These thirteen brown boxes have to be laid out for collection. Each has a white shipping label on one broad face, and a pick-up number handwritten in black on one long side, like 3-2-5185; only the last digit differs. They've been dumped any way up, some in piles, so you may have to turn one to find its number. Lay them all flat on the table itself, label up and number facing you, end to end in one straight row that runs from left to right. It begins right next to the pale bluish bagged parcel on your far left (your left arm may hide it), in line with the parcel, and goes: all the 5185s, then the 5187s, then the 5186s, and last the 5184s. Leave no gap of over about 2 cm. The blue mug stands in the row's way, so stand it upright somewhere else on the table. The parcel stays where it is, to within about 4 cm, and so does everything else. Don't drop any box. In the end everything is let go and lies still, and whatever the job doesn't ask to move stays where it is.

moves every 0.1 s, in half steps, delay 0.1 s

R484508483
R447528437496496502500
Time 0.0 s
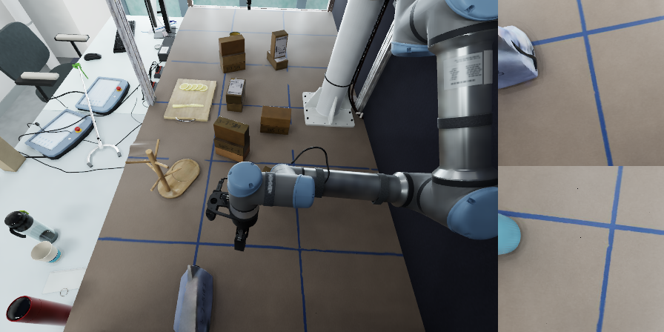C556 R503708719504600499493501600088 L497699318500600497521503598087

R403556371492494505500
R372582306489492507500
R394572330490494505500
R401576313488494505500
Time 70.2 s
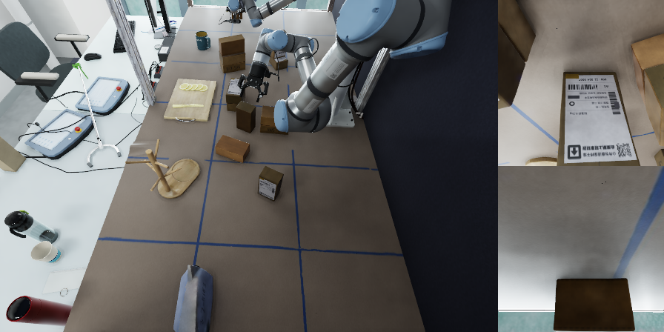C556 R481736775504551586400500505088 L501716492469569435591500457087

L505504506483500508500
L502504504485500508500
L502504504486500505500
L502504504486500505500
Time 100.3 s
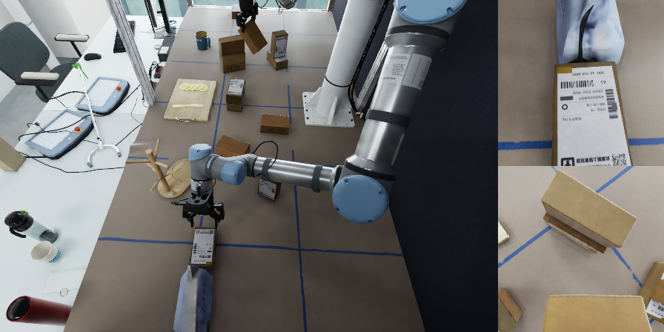C556 R503674596506599509568489573079 L459735336498588452400500505087

R565402666513526531490
R560416639511522527490
R551432609508518521490
R538450579506514516490
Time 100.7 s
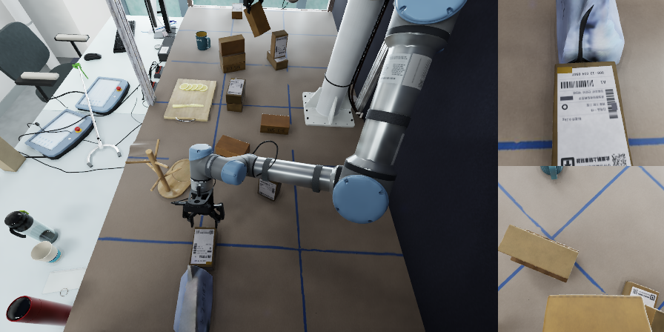C556 R511663616495599515576494565079 L459735336498588452400500505087

R525468550505508510490
R515482529503506506490
R508490515
R503496508
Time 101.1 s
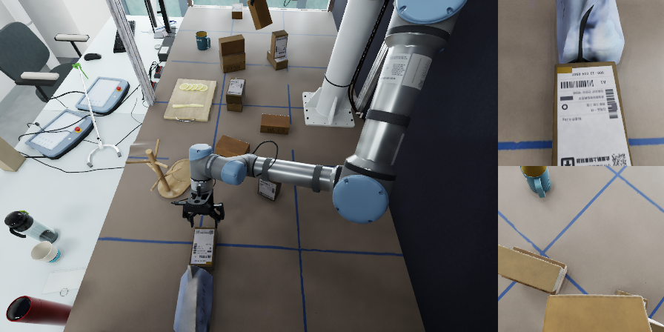C556 R514659622492598517578496562079 L459735336498588452400500505087

R500498504
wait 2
R496508504502500500490
R486534518508500503490
R473574535519500506490
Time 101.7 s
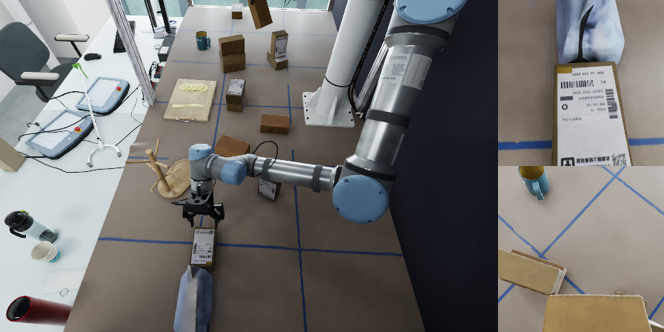C556 R513659623491598517579496561079 L459735336498588452400500505087

R460620558529500513490
R450662581538500520490
R448694602545498528490
R452714617548496533490
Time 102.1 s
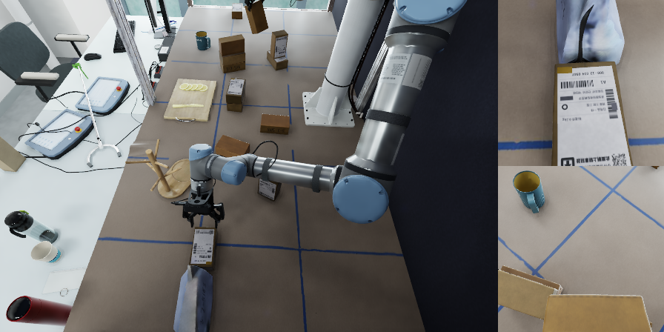C556 R508674630485594530579493561079 L459735336498588452400500505087

R462718626548492539490
R477710631545488544490
R491688628541486544490
R502660618532484543490
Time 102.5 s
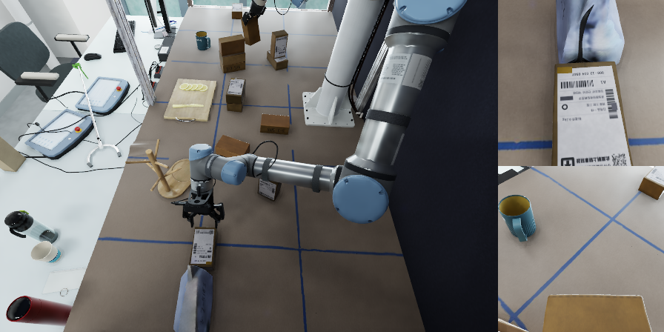C556 R503700646469583547579494562079 L459735336498588452400500505087

R508626602526484538490
R510588577517486528490
R509556549510490519490
R505532530505494512490
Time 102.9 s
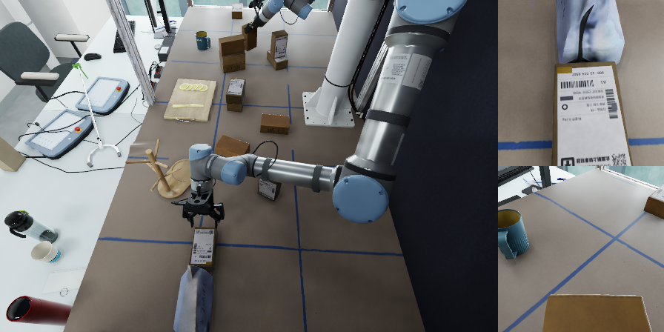C556 R504714657455572553575499566079 L459735336498588452400500505087

R503518514503496506490
R503510506
R502506502
R502504502
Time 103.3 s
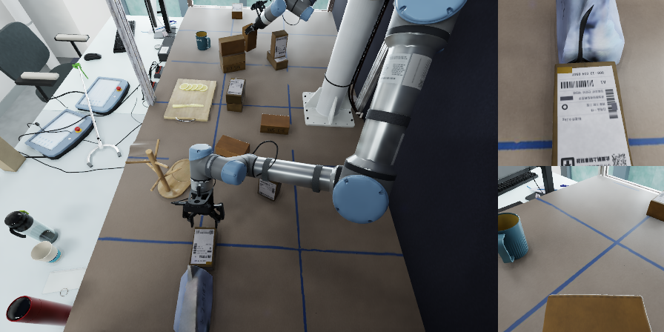C556 R504716659452570553574501567079 L459735336498588452400500505087

R502504500
hold
hold
hold
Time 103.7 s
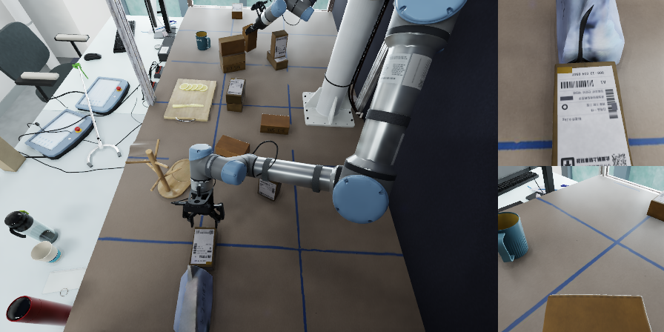C556 R505716659452570553574500567079 L459735336498588452400500505087

hold
R498512500
R498524500
R498530498
R500534498
R500534498
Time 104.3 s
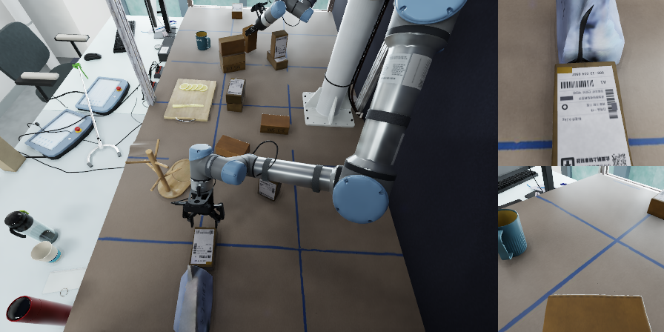C556 R505719659452570553574500567079 L459735336498588452400500505087

R500528498
R500524498
R498516498
R498510498
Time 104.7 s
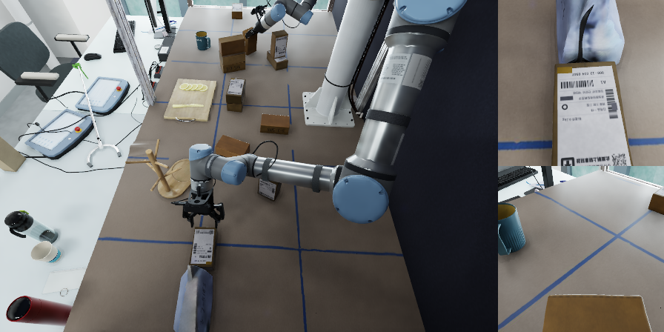C556 R505722659452570553574500567079 L459735336498588452400500505087

R498506498500500500514
R500502498500500500509
R500500498500500500509
R500498498500500500509
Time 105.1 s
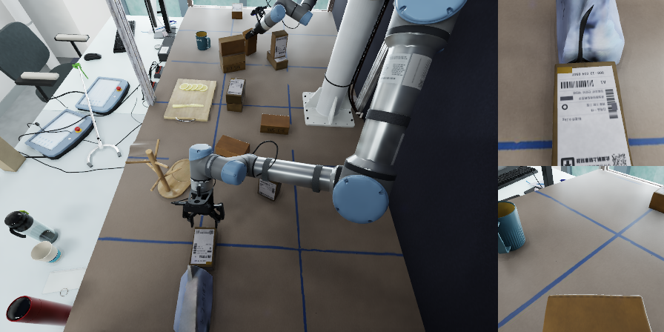C556 R505723659452570553574500567079 L459735336498588452400500505087

R504494496489500489509
R507488491478500480500
R509484489467500469500
R513480489460500464500
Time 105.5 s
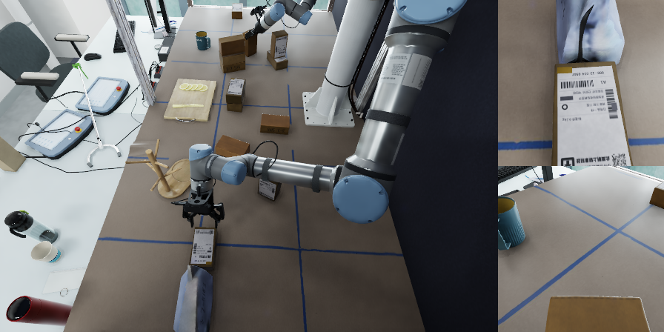C556 R505723658456575549574500567088 L459735336498588452400500505087

R511474489456500460500
R509468491454500458500
R505464491454500458500
R503460494452500459500
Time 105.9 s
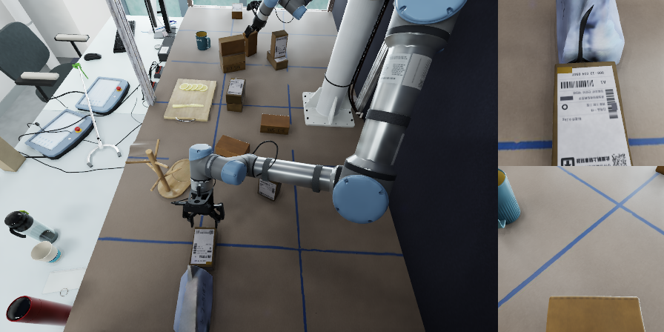C556 R507720657471589534575499567088 L459735336498588452400500505087

R500462496452500461500
R496462500452500461500
R494462505452498461500
R493462507454498460500
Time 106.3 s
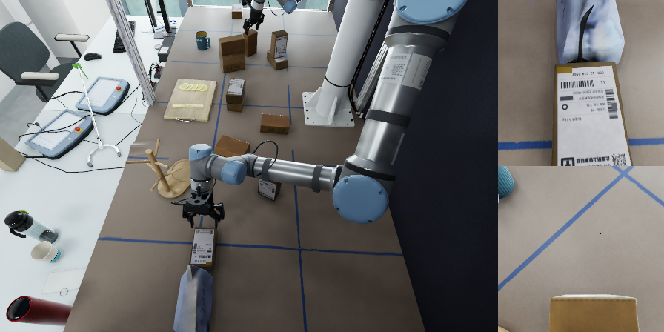C556 R507716657485597518575499567088 L459735336498588452400500505087

R489468511456498462500
R487472511458500464500
R487478511463500470500
R487482511467500471500
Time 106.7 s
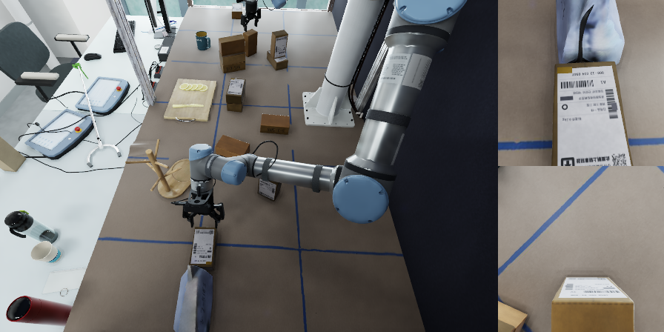C556 R505713658503600498574499567088 L459735336498588452400500505087

R489484511471500475500
R489486511474500477500
R489488511476500480500
R491490511478500482500
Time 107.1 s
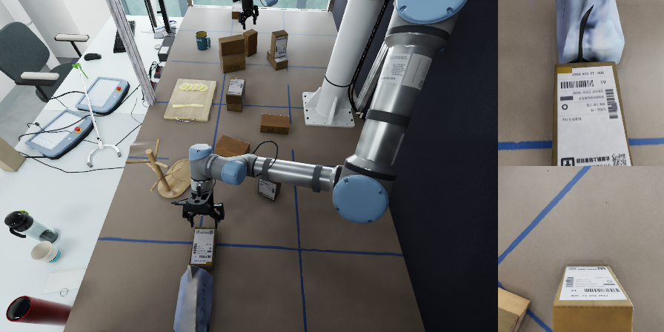C556 R504711660514598486574499567088 L459735336498588452400500505087

R491492509480500484500
R491496509480500484500
R493496509482502486500
R493498509485502487500
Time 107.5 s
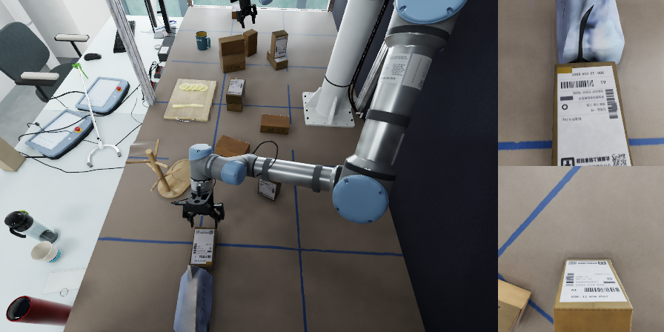C556 R503710661520595478574500567088 L459735336498588452400500505087

R493498507487502487500
R495498507489500491500
R494498505489500491500
R495498507489500491500
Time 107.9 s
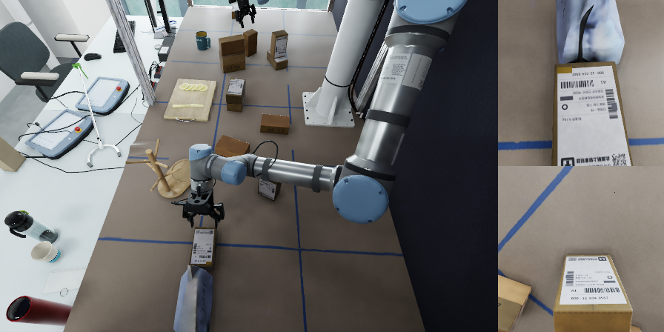C556 R502710661525593473574500567088 L459735336498588452400500505087

R495498507489500491500
R495498507489500491500
R495498507489500491500
R495498507489500491500
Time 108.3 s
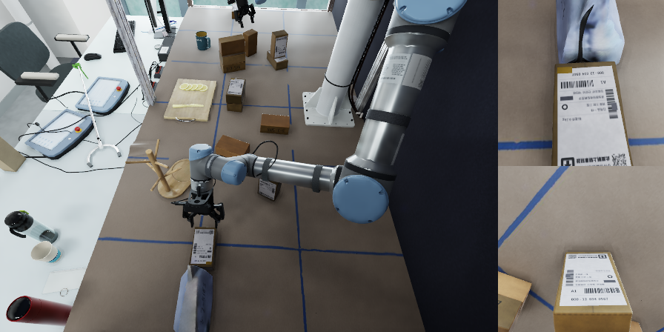C556 R502710662529591469574500567088 L459735336498588452400500505087

R495498507489500491500
R494498505489500491500
R494498505489500491500
R496498504491500493500
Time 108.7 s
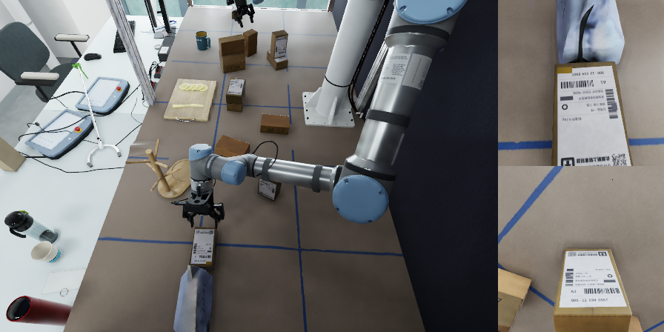C556 R501710663532588466574500567088 L459735336498588452400500505087

R496498502496500496500
hold
hold
hold
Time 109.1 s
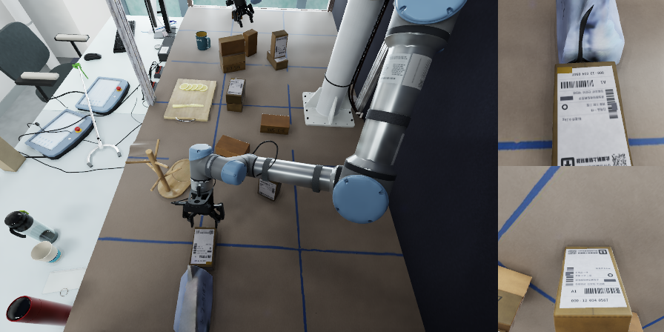C556 R501710663534587463574500567088 L459735336498588452400500505087

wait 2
R500508500507494491500
R502516498516488482500
R502526496523480474500
R503530492529476467500
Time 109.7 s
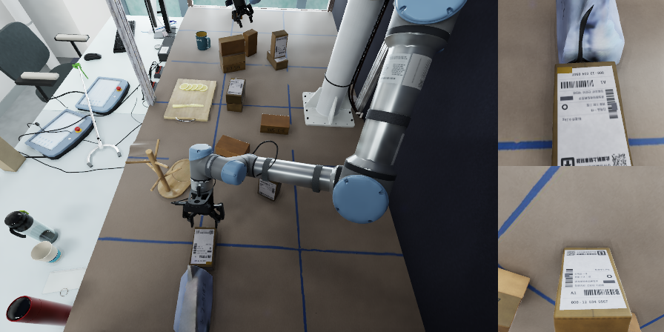C556 R501711663538587468572494569088 L459735336498588452400500505087

R507534489523480474500
R511536485516486480500
R513534485509492489500
R518528494503496494500
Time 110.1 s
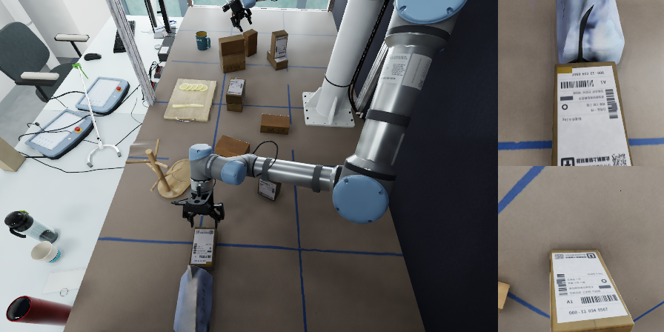C556 R501715662549585479565481573088 L459735336498588452400500505087

R520520502
R519518504496502504500
R516516502493508509500
R514520495486512518500
